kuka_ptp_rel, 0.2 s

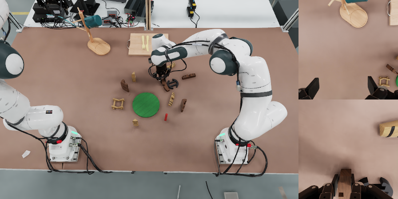R joints 29 44 15 -92 -5 116 21, 423 -106 19, -31 -13 -94, 41 -91 -1, 28. L joints 6 -1 -14 -86 2 84 -6, 534 473 496, -4 2 -100, -4 -100 -2, 90. Camera -281 -27 1123, 44 2 -90, 2 -100 -1

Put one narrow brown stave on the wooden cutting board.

R: GRIP(0.4)
